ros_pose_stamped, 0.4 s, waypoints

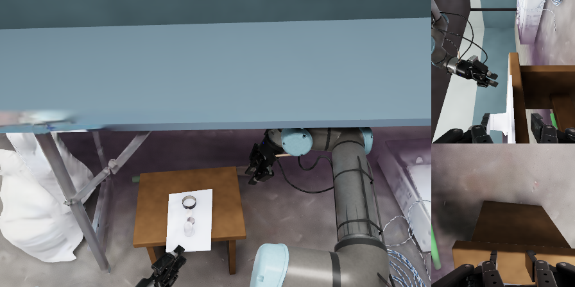R 589 -257 344, 5 46 -89, -99 10 0, 40. L 412 20 301, 60 -80 0, 0 0 -100, 56. Camera -109 38 1233, 69 -18 -70, -28 -96 -3
right_pose: {position: {x: 0.5885, y: -0.2569, z: 0.3445}, orientation: {x: -0.650, y: 0.722, z: 0.159, w: 0.174}}
right_gripper: {position: 0.0396}
left_pose: {position: {x: 0.4116, y: 0.0201, z: 0.3010}, orientation: {x: -0.223, y: 0.670, z: -0.671, w: 0.226}}
left_gripper: {position: 0.0559}

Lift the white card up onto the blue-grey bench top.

right_gripper: {position: 0.0390}
left_pose: {position: {x: 0.4319, y: -0.0084, z: 0.2986}, orientation: {x: -0.212, y: 0.673, z: -0.675, w: 0.215}}
left_gripper: {position: 0.0190}
